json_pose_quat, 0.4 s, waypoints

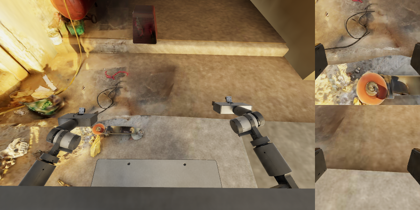R 613 -386 292, 72 0 -70, 0 -100 0, 86. L 560 414 251, 73 4 -68, 2 -100 -4, 86. Base. Camera 150 -2 962, 56 0 -83, 1 -100 0
{"right": {"position": [0.613, -0.386, 0.292], "rotation": [0.001, 0.921, 0.000, 0.390], "gripper": 0.086}, "left": {"position": [0.560, 0.414, 0.251], "rotation": [0.022, -0.917, 0.000, -0.398], "gripper": 0.086}, "base": [0.000, 0.000, 0.000]}

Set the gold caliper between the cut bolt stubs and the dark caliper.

{"right": {"position": [0.613, -0.386, 0.264], "rotation": [0.002, 0.921, 0.001, 0.390]}, "left": {"position": [0.561, 0.414, 0.223]}}
